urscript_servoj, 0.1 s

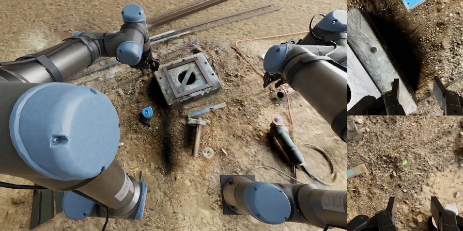R joints -92 -93 -111 -65 90 -2, 473 -452 231, 0 0 -100, -2 -100 0, 49. L joints -93 -109 -100 -62 90 -178, 577 141 186, 0 0 -100, 9 100 0, 48. Camera 77 -7 820, 37 1 -93, 2 -100 -1
servoj([-1.6140, -1.6304, -1.9419, -1.1398, 1.5760, -0.0334]) # right
rq_move(114) # right
servoj([-1.6167, -1.8973, -1.7382, -1.0791, 1.5672, -3.1116]) # left
rq_move(116) # left

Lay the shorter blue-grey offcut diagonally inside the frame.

rq_move(113) # right
servoj([-1.4552, -1.7440, -1.8928, -1.0760, 1.5672, -3.1122]) # left
rq_move(114) # left
